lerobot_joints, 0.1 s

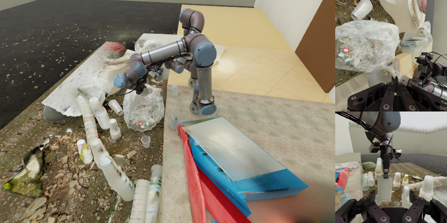R joints -49 -94 -142 34 114 171, 405 124 447, 37 86 -34, 92 -40 0, 87. L joints 102 -78 94 -70 -131 -137, 426 244 436, -29 -72 -63, -15 -61 78, 2. Camera 192 1258 1171, 5 -72 -69, -100 -6 0
{"right_j1.pos": -49.5, "right_j2.pos": -94.3, "right_j3.pos": -141.7, "right_j4.pos": 34.5, "right_j5.pos": 114.5, "right_j6.pos": 171.3, "right_grip.pos": 100, "left_j1.pos": 102.4, "left_j2.pos": -78.4, "left_j3.pos": 93.9, "left_j4.pos": -70.5, "left_j5.pos": -130.5, "left_j6.pos": -136.6, "left_grip.pos": 3}

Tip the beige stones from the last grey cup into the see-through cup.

{"right_j1.pos": -49.5, "right_j2.pos": -94.3, "right_j3.pos": -141.7, "right_j4.pos": 34.5, "right_j5.pos": 114.5, "right_j6.pos": 171.3, "right_grip.pos": 100, "left_j1.pos": 98.7, "left_j2.pos": -77.6, "left_j3.pos": 91.5, "left_j4.pos": -65.0, "left_j5.pos": -136.2, "left_j6.pos": -130.8, "left_grip.pos": 0}
